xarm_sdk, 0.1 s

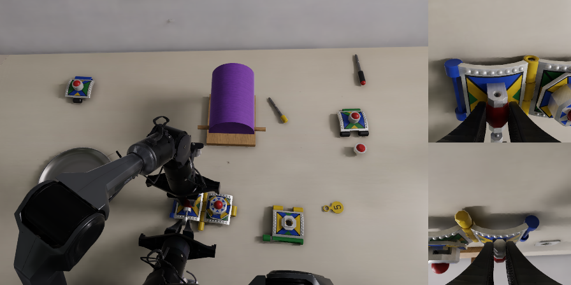R 184 92 49, 72 -9 -68, 14 99 2, 11. L 248 85 49, -23 -7 -97, -13 -99 10, 19. Camera 10 -1 872, 43 3 -90, 1 -100 -3
right.set_servo_cartesian([184.5, 92.3, 48.7, 178.6, 46.8, 171.1])
right.set_gripper_position(92)
left.set_servo_cartesian([247.8, 85.1, 49.4, 173.9, 12.6, -8.9])
left.set_gripper_position(164)

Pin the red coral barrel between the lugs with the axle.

right.set_servo_cartesian([188.5, 92.4, 48.6, 179.3, 46.9, 172.2])
right.set_gripper_position(0)
left.set_servo_cartesian([248.3, 87.1, 48.2, 166.5, 12.8, -10.8])
left.set_gripper_position(0)
